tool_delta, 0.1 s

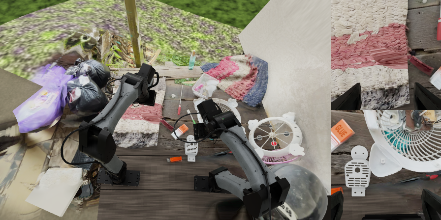R 208 773 338, 8 96 28, 99 -10 3, 88. L -79 754 493, 6 95 31, 99 -1 -16, 61. Camera 957, 2 86 51, 100 -2 0

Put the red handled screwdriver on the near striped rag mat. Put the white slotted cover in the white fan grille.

R468463546492496509499 L519552558502497496488
